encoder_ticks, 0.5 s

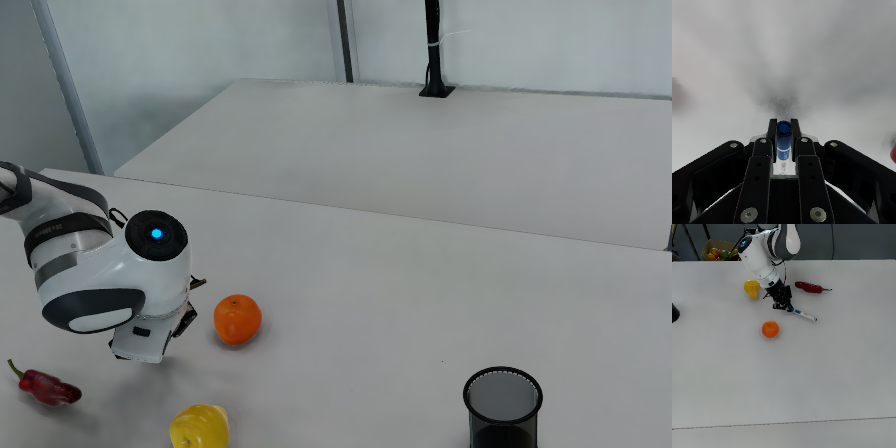R joints 9 9 1 -132 53 146 75, 549 164 30, 17 51 -84, -94 33 1, 16. Camera 48 -620 757, 66 52 -54, 54 -83 -14
2149,2148,2057,541,2655,3711,2899,16

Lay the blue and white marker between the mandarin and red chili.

2156,2143,2060,517,2661,3742,2900,0
